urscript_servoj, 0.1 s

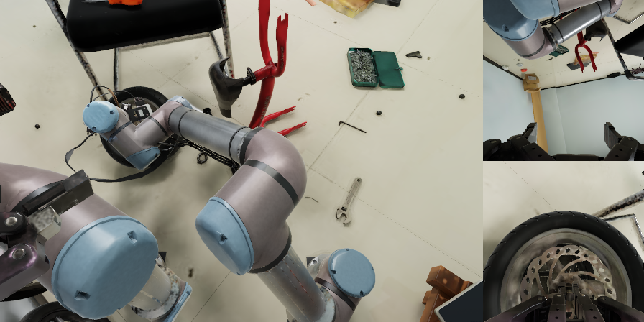R joints 143 -55 78 -143 -107 141, 454 378 194, 53 20 -83, 85 -10 52, 11. L joints -120 -95 31 51 -82 -165, 9 106 785, 77 -60 -22, 64 75 20, 88. Camera -95 -36 939, 49 3 -87, 3 -100 -1
servoj([2.4914, -0.9608, 1.3585, -2.4997, -1.8673, 2.4558]) # right
rq_move(222) # right
servoj([-2.0867, -1.6665, 0.5378, 0.8925, -1.4369, -2.8868]) # left
rq_move(0) # left

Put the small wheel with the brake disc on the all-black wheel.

servoj([2.4895, -0.9579, 1.3664, -2.5086, -1.8664, 2.4557]) # right
rq_move(255) # right
